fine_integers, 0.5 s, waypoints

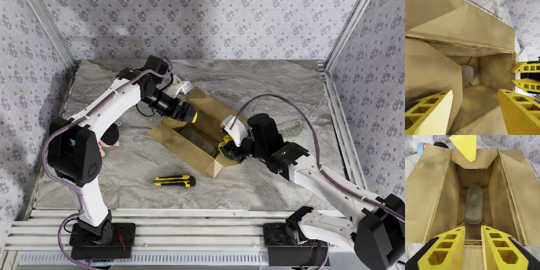R 249 -79 169, 47 63 -61, 80 -60 -1, 21. L 333 42 185, -1 -66 -75, -50 -64 58, 60. Camera -164 -9 923, 51 0 -86, 0 -100 0
24932,-7875,16870,-22474,-11234,-10951,2091,33318,4245,18532,23460,-6408,2249,6021

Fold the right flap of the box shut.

24933,-7861,16871,-22487,-11225,-10960,2014,33749,4345,17452,23605,-6292,2396,6042
